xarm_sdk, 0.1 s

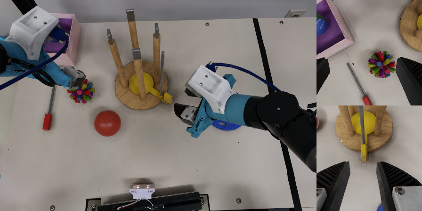R 314 -111 99, 42 52 -74, 79 -62 1, 40. L 395 191 156, 46 -11 -88, -52 -84 -17, 94. Camera 118 -34 622, 33 -2 -94, -4 -100 1
right.set_servo_cartesian([313.9, -111.2, 99.5, 179.5, -42.1, 52.1])
right.set_gripper_position(355)
left.set_servo_cartesian([394.9, 190.5, 156.1, -169.3, -26.4, -36.4])
left.set_gripper_position(843)

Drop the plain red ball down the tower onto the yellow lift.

right.set_servo_cartesian([313.9, -111.2, 99.4, 179.5, -42.0, 52.1])
right.set_gripper_position(358)
left.set_servo_cartesian([365.5, 170.8, 159.7, -171.4, -27.6, -35.6])
left.set_gripper_position(848)
